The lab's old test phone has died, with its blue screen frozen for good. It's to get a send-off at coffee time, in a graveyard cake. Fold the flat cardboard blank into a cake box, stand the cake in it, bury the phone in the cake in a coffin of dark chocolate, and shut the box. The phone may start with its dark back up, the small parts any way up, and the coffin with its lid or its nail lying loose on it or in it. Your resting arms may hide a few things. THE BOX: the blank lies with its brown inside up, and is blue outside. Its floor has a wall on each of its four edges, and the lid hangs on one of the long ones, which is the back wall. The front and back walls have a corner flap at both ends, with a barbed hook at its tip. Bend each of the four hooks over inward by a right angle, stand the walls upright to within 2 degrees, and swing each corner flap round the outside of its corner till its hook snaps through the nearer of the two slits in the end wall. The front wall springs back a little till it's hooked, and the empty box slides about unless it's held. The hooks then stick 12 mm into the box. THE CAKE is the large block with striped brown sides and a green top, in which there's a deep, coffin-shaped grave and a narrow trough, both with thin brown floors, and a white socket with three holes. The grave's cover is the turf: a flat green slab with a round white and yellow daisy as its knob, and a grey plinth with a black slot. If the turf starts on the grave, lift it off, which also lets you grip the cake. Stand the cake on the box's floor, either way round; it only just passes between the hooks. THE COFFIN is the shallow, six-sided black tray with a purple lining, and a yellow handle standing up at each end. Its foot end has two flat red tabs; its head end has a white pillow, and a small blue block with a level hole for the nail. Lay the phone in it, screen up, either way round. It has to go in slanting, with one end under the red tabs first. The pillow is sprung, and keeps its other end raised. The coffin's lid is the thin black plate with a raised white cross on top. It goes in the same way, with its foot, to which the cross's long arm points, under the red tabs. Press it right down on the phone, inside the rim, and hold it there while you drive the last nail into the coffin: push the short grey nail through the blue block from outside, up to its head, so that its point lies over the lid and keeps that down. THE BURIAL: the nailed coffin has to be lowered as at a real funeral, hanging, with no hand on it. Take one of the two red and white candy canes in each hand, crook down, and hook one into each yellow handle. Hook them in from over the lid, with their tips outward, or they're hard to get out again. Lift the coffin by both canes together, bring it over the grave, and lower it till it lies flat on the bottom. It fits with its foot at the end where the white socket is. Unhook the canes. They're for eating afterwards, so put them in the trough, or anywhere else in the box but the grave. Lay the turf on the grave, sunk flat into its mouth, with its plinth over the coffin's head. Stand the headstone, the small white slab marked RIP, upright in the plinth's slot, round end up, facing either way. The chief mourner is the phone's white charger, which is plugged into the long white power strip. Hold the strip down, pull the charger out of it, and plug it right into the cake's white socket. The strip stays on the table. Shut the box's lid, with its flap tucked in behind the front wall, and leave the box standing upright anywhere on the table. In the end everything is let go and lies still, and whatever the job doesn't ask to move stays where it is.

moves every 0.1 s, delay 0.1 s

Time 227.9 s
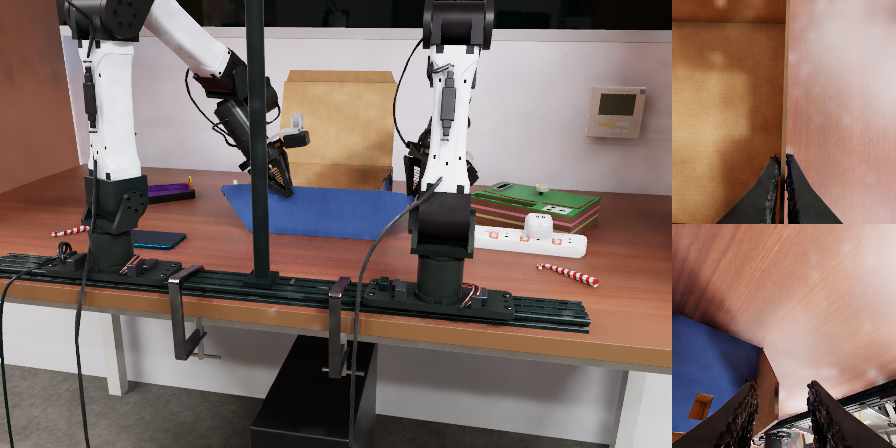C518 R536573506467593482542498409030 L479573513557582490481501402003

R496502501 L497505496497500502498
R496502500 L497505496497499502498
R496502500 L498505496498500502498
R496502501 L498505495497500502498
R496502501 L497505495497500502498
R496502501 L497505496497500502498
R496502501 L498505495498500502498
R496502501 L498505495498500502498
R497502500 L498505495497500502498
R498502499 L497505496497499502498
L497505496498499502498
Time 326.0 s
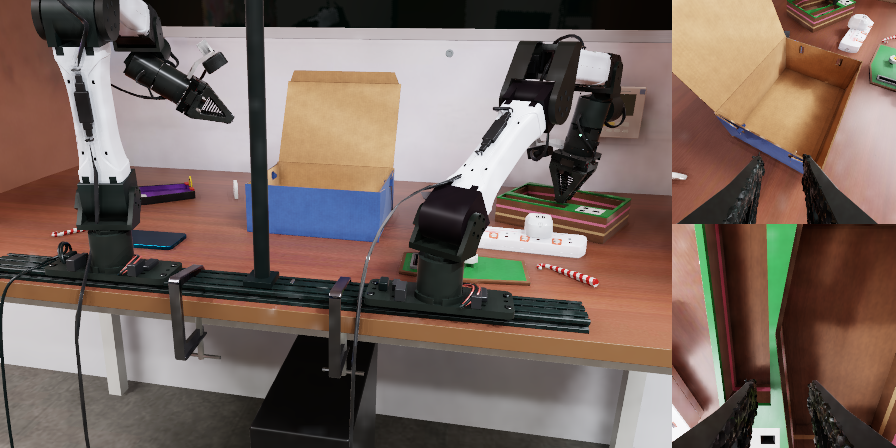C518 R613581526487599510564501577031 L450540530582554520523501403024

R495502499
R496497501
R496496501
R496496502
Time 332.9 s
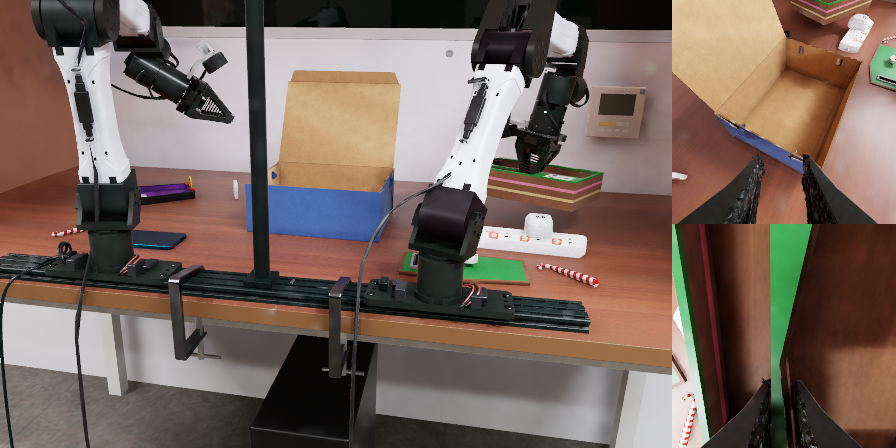C518 R588566517483598505562507578011 L450540530582554520523501403024

R472464483506498495490
R473466484506498495490
R472465485506497495490
R470467485506497495490
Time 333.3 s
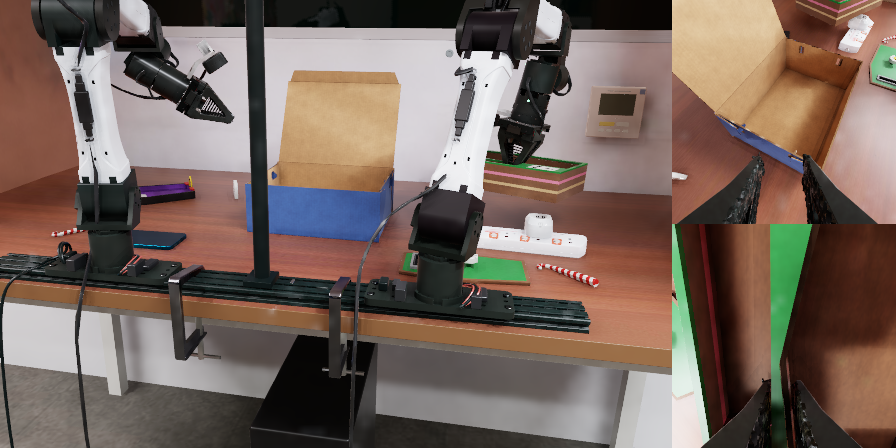C518 R580561512483598505560507580011 L450540530582554520523501403024

R471470485506497495490
R469471485506497496490
R468472484505497496490
R470474486505497496490
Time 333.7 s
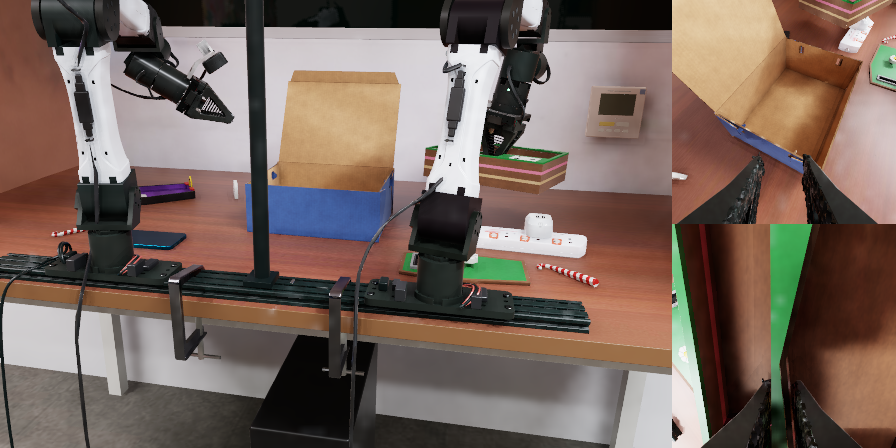C518 R568556507483598505555505583011 L450540530582554520523501403024

R467474485505496496490
R465475484505496496490
R468477485505497497490
R467478487505497497490
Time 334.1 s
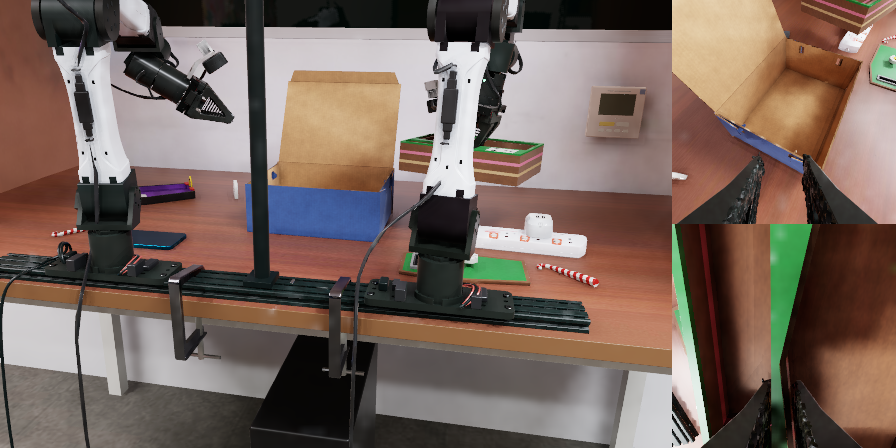C518 R557552503483598505550504586011 L450540530582554520523501403024

R465480489504496497490
R466482490504496497490
R466484494504496497490
R465486497505496497490
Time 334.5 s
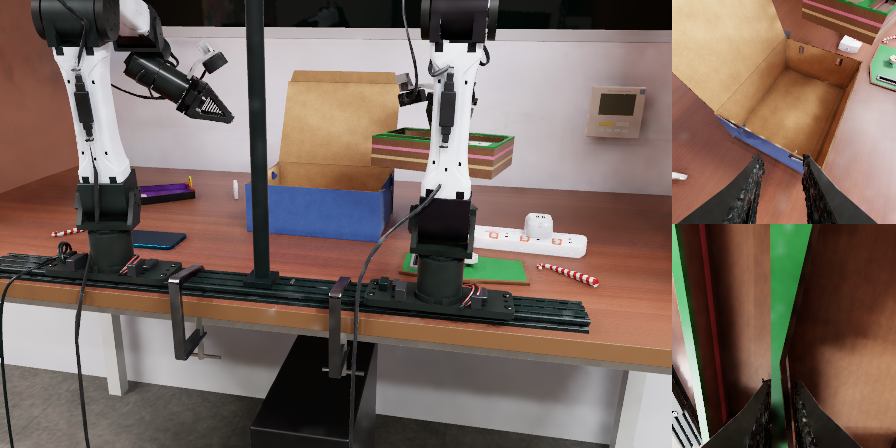C518 R544549501483599504544504590011 L450540530582554520523501403024

R467487498504496497490
R467489502505497497490
R468490508505497497490
R471491510505498497490
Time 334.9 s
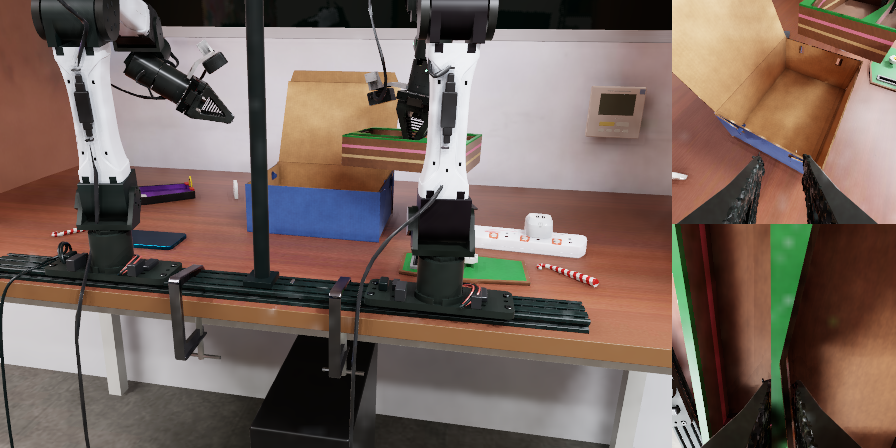C518 R531549501483599501536505593011 L450540530582554520523501403024

R471493516506498497490
R471494523506498498490
R473493524507498498490
R473494526507499498490
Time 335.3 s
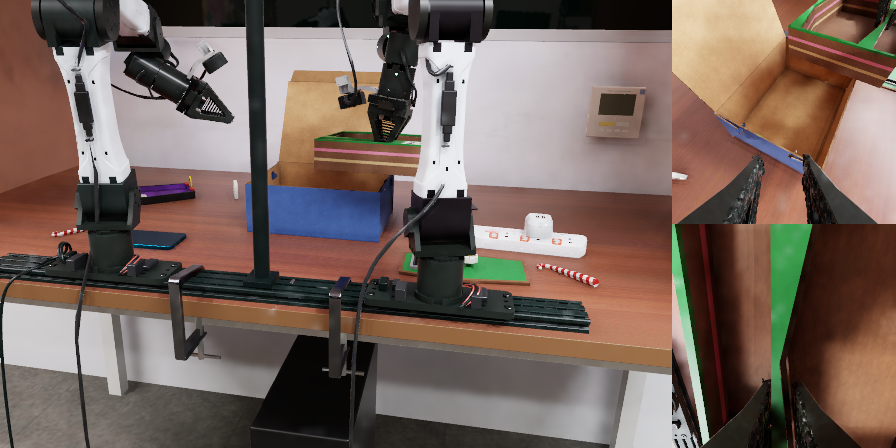C518 R519551504483599499530506595011 L450540530582554520523501403024

R471495528507498498490
R473494528507499498490
R474496529507499498490
R476496530508499498490
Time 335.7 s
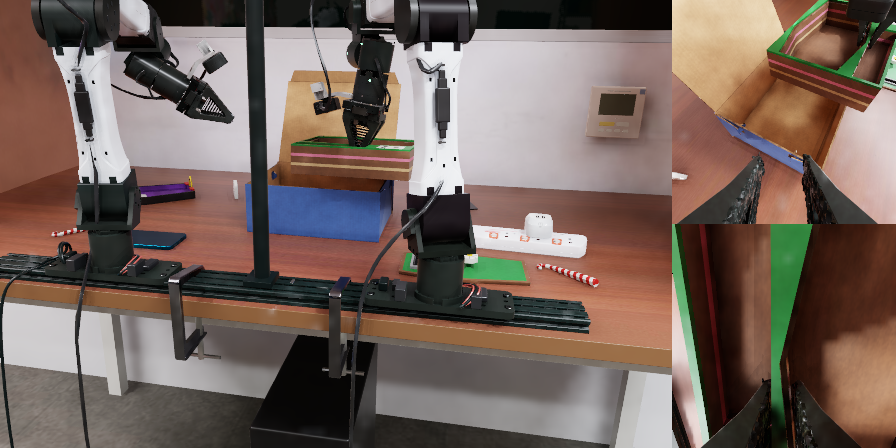C518 R509554510484599498526507596011 L450540530582554520523501403024

R477496530508499499490
R486492522507500499490
R489491521508500499490
R489489521508500499490
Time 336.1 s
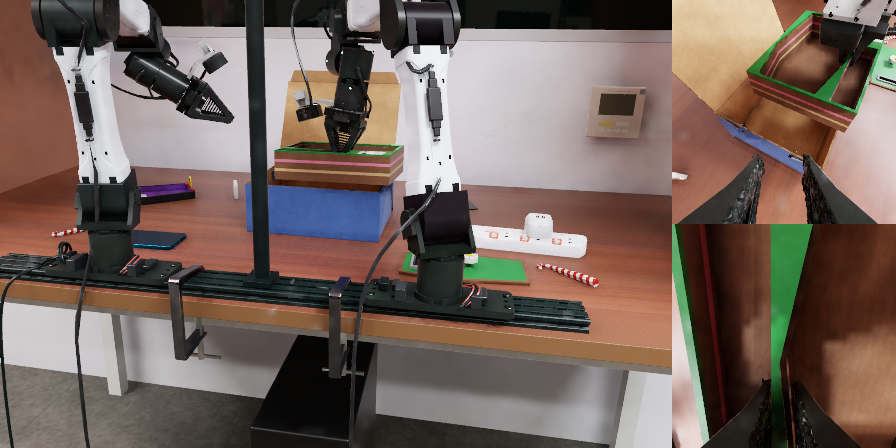C518 R501558516484599497524507597011 L450540530582554520523501403024

R488489521508500499490
R490490519507500499490
R492489517508500499490
R494488517508500499490
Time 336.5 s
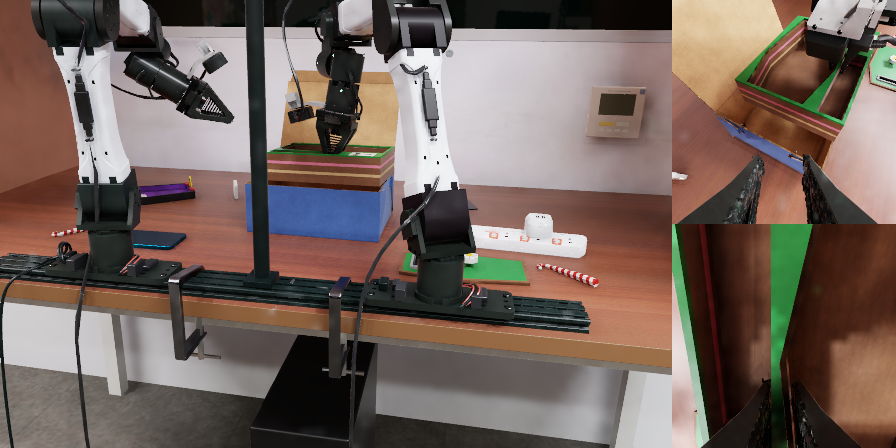C518 R497559519484599497523506597011 L450540530582554520523501403024

R494488516508500499490
R494488516508500499490
R494489516507500499490
R495487515508500499490
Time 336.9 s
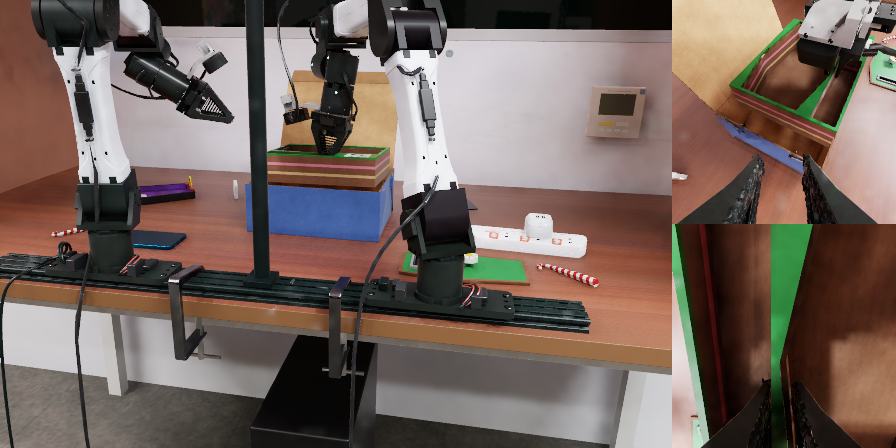C518 R495560521484599498523506597011 L450540530582554520523501403024

R498486514508500499490
R500485512508500499490
R501485512508500499490
R501486511507500499491
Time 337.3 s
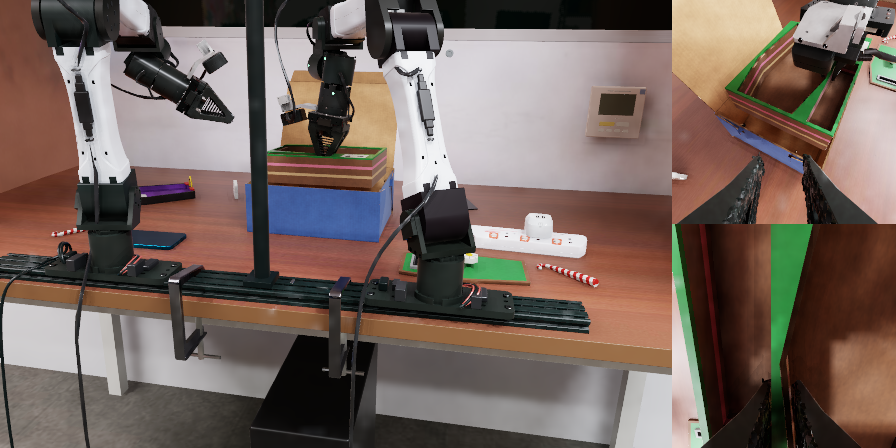C518 R494560521484599498522506597011 L450540530582554520523501403024

R501486511507500499490
R501486511507500499490
R501485511507500499490
R501485511507500499491
R502488508506500499490
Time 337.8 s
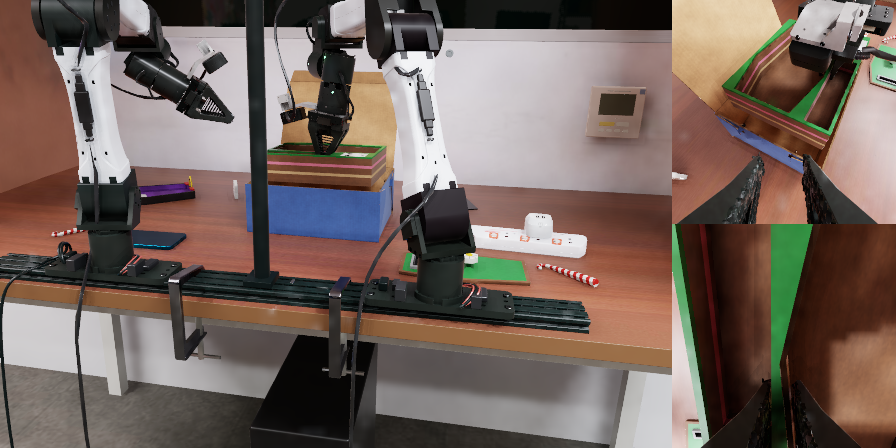C518 R494559522484599499523504597011 L450540530582554520523501403024

R502491505505500499490
R502491505505500499491
R502491505504500499490
R502491505504500499490
R502491505505500499491
R502491505505500499490
R502491504504500499491
R501491504504500500491
R501491505504500500490
R501491504504500500490
R501491504504500500490
R501491505504500500490
R501491504504500500491
R501491504504500500490
R501491504504500500490
R502489506506500499490
R502487507507501499490
R502487506506501499490
R502487504505500500490
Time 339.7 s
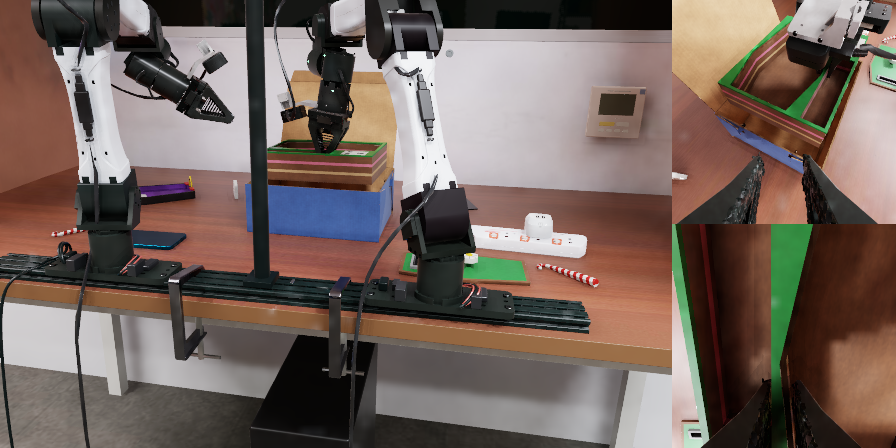C518 R494559523485599501523502597011 L450540530582554520523501403024

R501489503504500500490
R500491502503500500491
R500491502503500500491
R500491502503500500490
R500491502503500500490
R500491502503500500491
R500491502503500501491
R501492502
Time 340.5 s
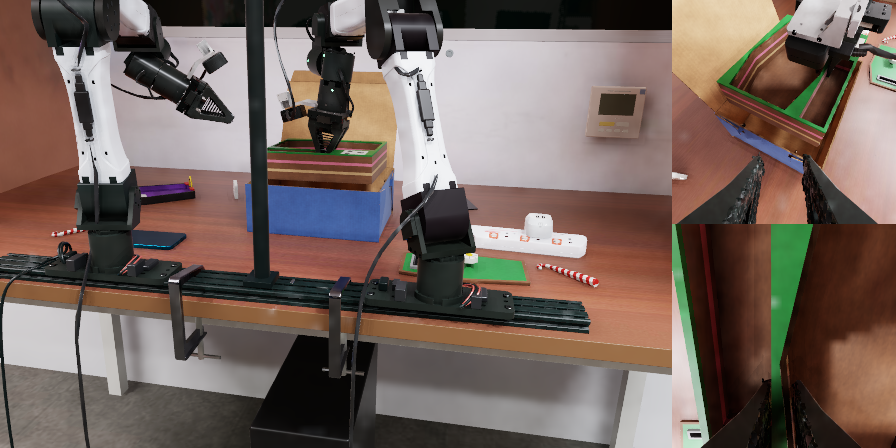C518 R494559524485599502523501597011 L450540530582554520523501403024

R501493501
R501493501
R501493501
R501493501
R501493501
R501493501
R501494500
R501494500
R501495500
R501495500
R501495500
R501495500
R501495500
R501495500
R501495500
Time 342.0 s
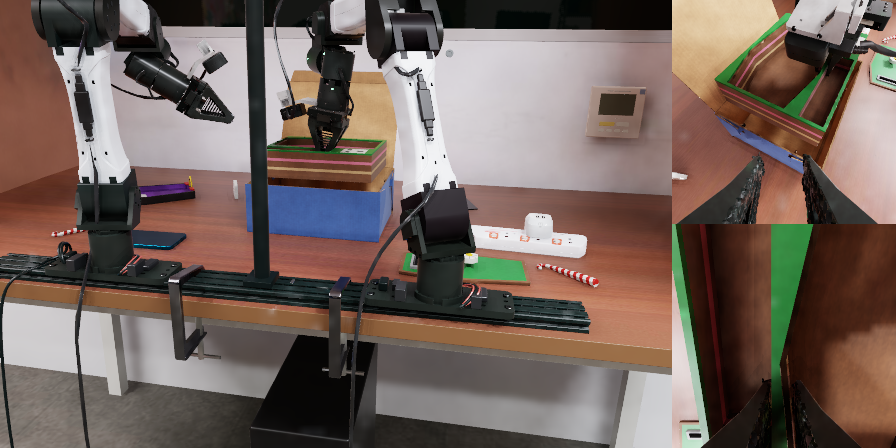C518 R494558524485599503523500597011 L450540530582554520523501403024

R500497500
hold
hold
hold
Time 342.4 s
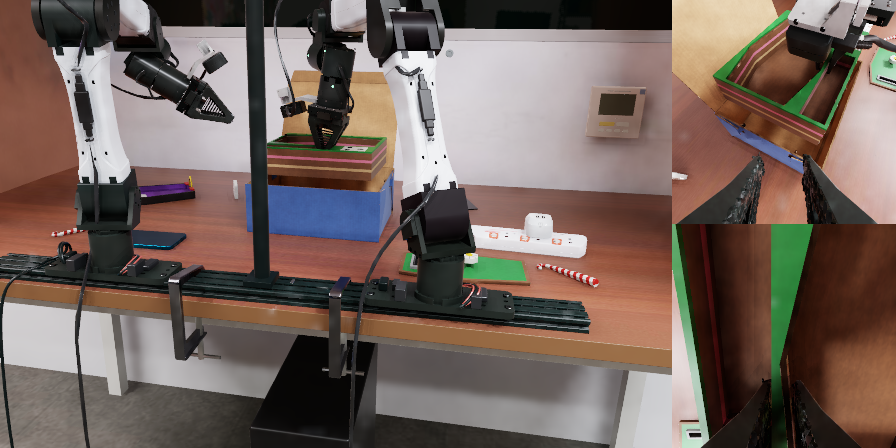C518 R494557524485599504523500597011 L450540530582554520523501403024

R500504500500499500491
R499508501500498500491
R499513501
R499518499
R501524496498498499491
R502525494497498498491
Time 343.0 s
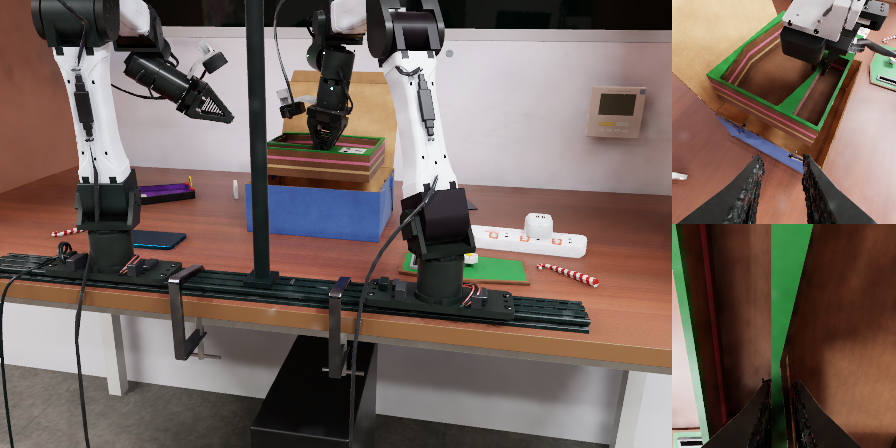C518 R493558526484598507523497597011 L450540530582554520523501403024

R502529494497498499491
R502533494497498499491
R503537493497499498491
R503539492496499498491
